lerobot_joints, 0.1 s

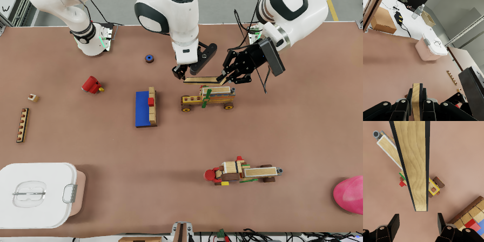R joints 19 27 45 -90 -16 113 16, 367 41 273, -5 6 -100, 77 -63 -8, 63. L joints -31 -15 -4 -141 -105 154 71, 467 155 366, 42 -80 -43, -44 -60 67, 17. Camera 830 28 933, -35 -2 -94, 0 100 -2
{"right_j1.pos": 18.7, "right_j2.pos": 27.1, "right_j3.pos": 44.8, "right_j4.pos": -90.4, "right_j5.pos": -15.8, "right_j6.pos": 112.5, "right_j7.pos": 16.0, "right_grip.pos": 71, "left_j1.pos": -31.4, "left_j2.pos": -15.2, "left_j3.pos": -4.1, "left_j4.pos": -140.9, "left_j5.pos": -105.5, "left_j6.pos": 154.4, "left_j7.pos": 71.0, "left_grip.pos": 19}

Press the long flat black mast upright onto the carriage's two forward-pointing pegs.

{"right_j1.pos": 19.6, "right_j2.pos": 28.7, "right_j3.pos": 43.6, "right_j4.pos": -92.3, "right_j5.pos": -17.5, "right_j6.pos": 116.8, "right_j7.pos": 17.0, "right_grip.pos": 71, "left_j1.pos": -31.4, "left_j2.pos": -15.3, "left_j3.pos": -4.1, "left_j4.pos": -141.1, "left_j5.pos": -105.3, "left_j6.pos": 154.3, "left_j7.pos": 70.9, "left_grip.pos": 0}
